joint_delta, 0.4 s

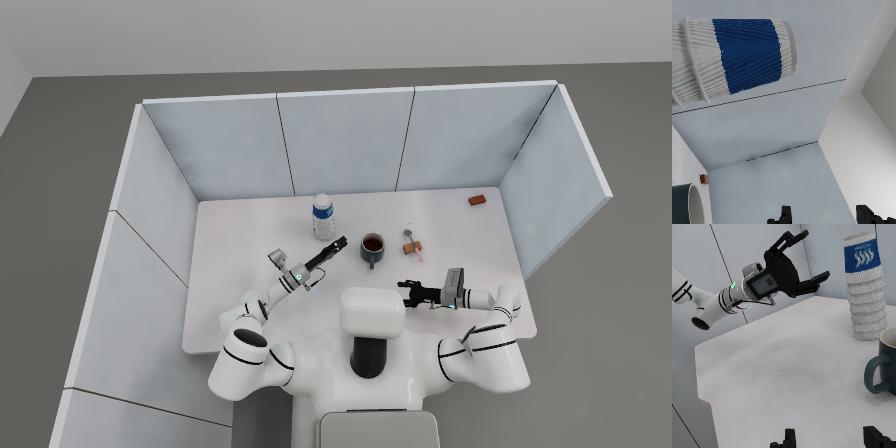R joints 17 119 -36 -44 -124 -102 70, 288 -139 82, 26 88 -40, 89 -38 -25, 62. L joints -37 -116 43 -10 77 93 -100, 407 38 212, 54 -82 21, -30 5 95, 62. Camera -159 49 1299, 50 1 -86, -2 -100 -2

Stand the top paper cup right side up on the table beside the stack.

L403514501330294516266500
